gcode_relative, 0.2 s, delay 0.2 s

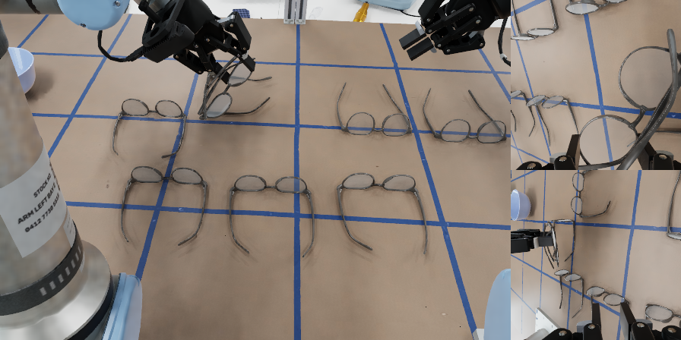R 464 -157 243, -2 74 -67, 11 -67 -74, 20. L 509 116 157, 12 -60 -79, 16 80 -58, 53. Camera -134 47 572, 69 4 -72, 6 -100 1

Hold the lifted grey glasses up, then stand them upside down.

T1 G91 G1 X-0.6 Y29.6 Z-7.9 A0.0 B0.0 C0.0 S19.5
T2 G91 G1 X3.9 Y-18.7 Z3.4 A-4.9 B9.8 C9.9 S12.6
